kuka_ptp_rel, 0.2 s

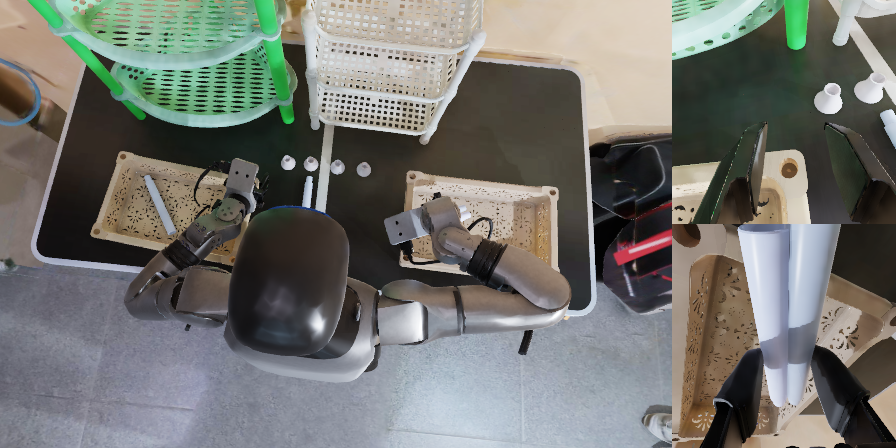R joints -42 -97 45 -54 -12 43 73, 193 -216 130, 17 -12 -98, 92 37 11, 32. L joints -3 49 -18 -30 -51 31 29, 278 155 75, 83 -12 -54, -20 -98 -8, 39. Camera -27 -35 920, 24 1 -97, 10 -99 2

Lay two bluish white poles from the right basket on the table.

R: PTP_REL {A1 -6.67, A2 12.01, A3 4.46, A4 2.06, A5 -8.86, A6 -9.79, A7 6.22}
R: GRIP(0.0)
L: PTP_REL {A1 4.85, A2 13.88, A3 5.01, A4 3.80, A5 -0.18, A6 -3.27, A7 -21.36}
L: GRIP(40.0)
